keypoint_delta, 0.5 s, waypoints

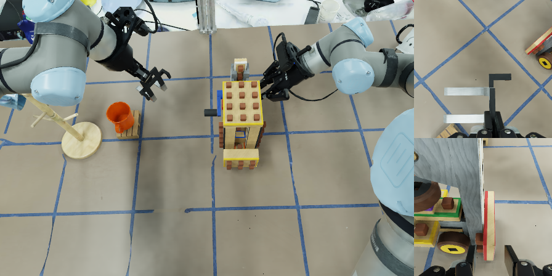R 127 711 480, -71 70 -6, -6 3 100, 36. L -193 573 445, 26 94 22, 76 -6 -65, 6. Camera 802, -5 91 42, 100 5 0

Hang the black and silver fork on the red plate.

R500500500500500504500500495 L459457385526486509545482509
